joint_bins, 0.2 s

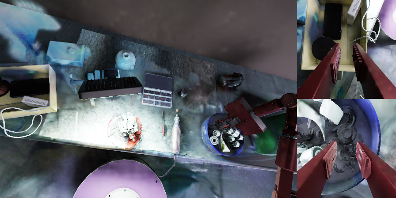R joints 114 -56 -50 -106 47 117 -125, 315 -594 106, -6 16 -98, 96 28 -1, 28. L joints 5 77 -86 -87 -50 123 65, 616 390 246, 0 -47 -88, -100 -1 0, 17. Base. Head -20 72. Camera 327 -21 744, 28 -30 -91, -26 -94 22

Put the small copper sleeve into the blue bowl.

144 127 117 109 123 157 169 74 128 128 128 128 128 128 128 46 128 128 128 128 128
